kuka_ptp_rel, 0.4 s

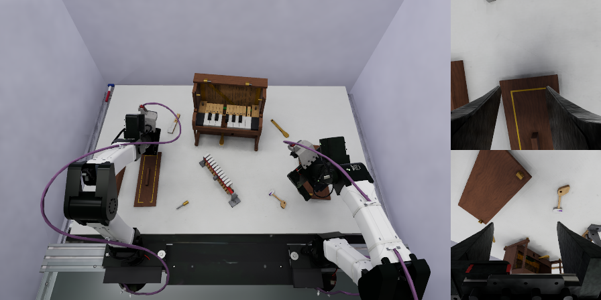R joints 8 58 48 -53 -9 -32, 215 -268 147, 44 21 -87, -64 76 -14, 93. L joints -2 95 52 -7 -2 9, 395 312 58, 65 2 -76, -11 -99 -12, 48. Camera -159 19 971, 51 -1 -86, 1 -100 1

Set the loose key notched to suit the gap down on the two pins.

L: PTP_REL {A1 2.21, A2 7.76, A3 3.81, A4 7.89, A5 -1.06, A6 -4.30}
L: GRIP(47.1)
